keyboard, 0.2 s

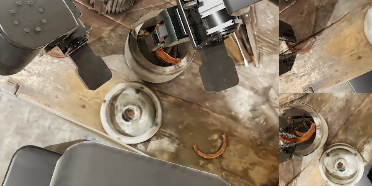R 164 706 241, -8 99 6, -93 -5 -36, 12. L -55 787 256, -10 99 14, -78 1 -63, 23. Camera 840, 17 97 19, 99 -17 0

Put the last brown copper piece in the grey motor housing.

R> a2 w2 e1 x12 L> a3 f3 q1
